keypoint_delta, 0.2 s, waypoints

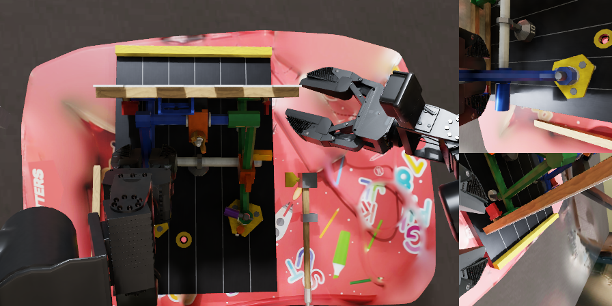R 171 762 197, -75 55 37, 44 0 90, 45. L -64 730 101, -1 86 50, -100 0 -2, 14. Camera 858, 8 99 14, 100 -8 0

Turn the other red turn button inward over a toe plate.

R489508503 L500500500514500500486500500
